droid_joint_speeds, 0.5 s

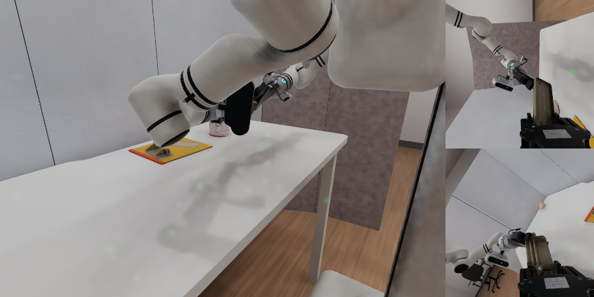R joints 29 100 51 45 -35 70 -68, 284 7 172, 1 97 -22, 56 -19 -81, 45. L joints -9 -108 96 49 54 78 39, 316 75 180, 36 -93 -8, 5 10 -99, 47. Camera -87 619 287, 57 -76 -32, -80 -60 0

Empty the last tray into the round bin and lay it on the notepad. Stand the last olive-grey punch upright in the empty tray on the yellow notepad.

[0.00, 0.00, 0.00, 0.01, -0.01, 0.00, 0.00, 1.00, 0.00, 0.00, 0.00, 0.01, 0.01, 0.00, 0.00, 0.01]
